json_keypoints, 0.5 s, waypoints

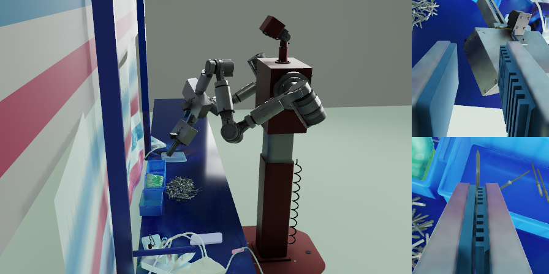R 511 -41 124, 59 19 -79, 30 -96 -1, 1. L 428 107 345, 26 -52 -81, 37 -73 58, 20. Camera 518 1777 866, -9 -93 -34, -100 10 0
{"right": {"points": [440.3, -63.7, 218.3, 508.0, -31.1, 124.1, 514.2, -51.2, 123.9]}, "left": {"points": [397.6, 169.5, 442.4, 435.7, 92.7, 356.1, 421.2, 121.5, 333.2]}}

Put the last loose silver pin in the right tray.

{"right": {"points": [485.7, -82.8, 164.0, 545.2, -41.8, 67.7, 554.0, -59.8, 67.5]}, "left": {"points": [397.6, 169.5, 442.4, 435.7, 92.6, 356.2, 421.2, 121.6, 333.1]}}
